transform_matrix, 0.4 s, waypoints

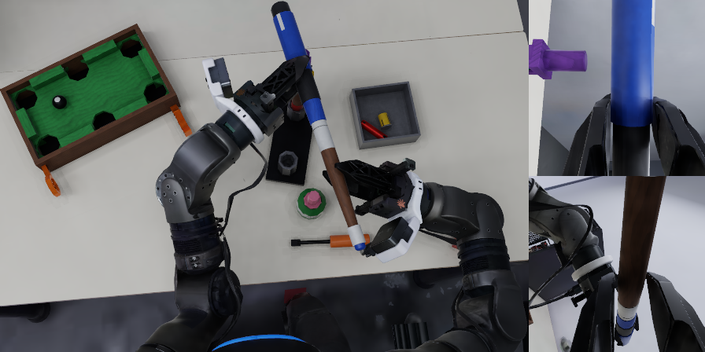R 260 -110 254, 26 85 46, 9 -49 87, 18. L 399 -83 256, 62 -78 3, 1 6 100, 27. Camera 75 -3 946, 26 -3 -96, -10 -100 0
right matrix: -0.961 0.092 0.261 0.260 0.184 -0.493 0.850 -0.110 0.207 0.865 0.457 0.254; gripper: 0.018
left matrix: 0.783 0.015 0.622 0.399 0.621 0.056 -0.782 -0.083 -0.046 0.998 0.035 0.256; gripper: 0.027

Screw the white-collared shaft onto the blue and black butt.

right matrix: -0.961 0.090 0.263 0.260 0.172 -0.551 0.817 -0.110 0.218 0.830 0.514 0.256; gripper: 0.000
left matrix: 0.784 0.009 0.621 0.398 0.615 0.125 -0.778 -0.086 -0.085 0.992 0.093 0.256; gripper: 0.000
